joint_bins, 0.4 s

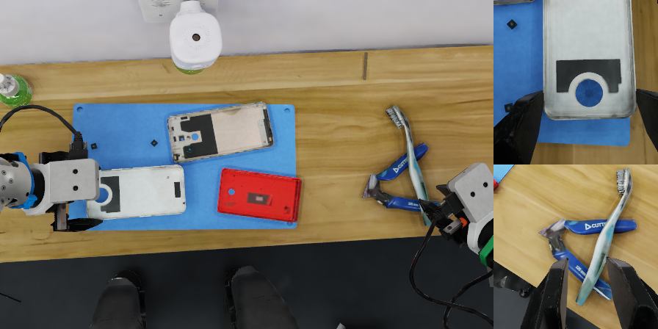R joints 2 -50 -10 14 14 20 55, 244 -298 82, 52 39 -75, 58 -81 -2, 29. L joints -38 53 -48 31 -11 -10 -59, 244 168 47, 4 -58 -81, -100 -9 1, 69. Camera 144 9 864, 18 -6 -98, 1 -100 6

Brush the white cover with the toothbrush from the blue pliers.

131 120 130 127 127 122 137 95 128 128 128 128 128 128 128 89
